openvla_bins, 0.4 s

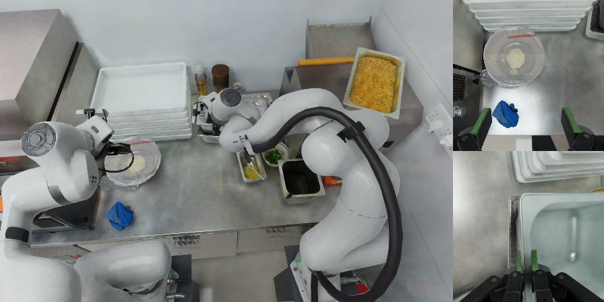R -55 -117 1158, -20 17 96, 4 -98 19, 12. L -376 3 836, -3 8 100, 100 -8 3, 91. Camera 1099, -2 -53 -85

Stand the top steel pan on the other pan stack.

114 87 81 129 172 196 1 128 128 128 128 128 128 255
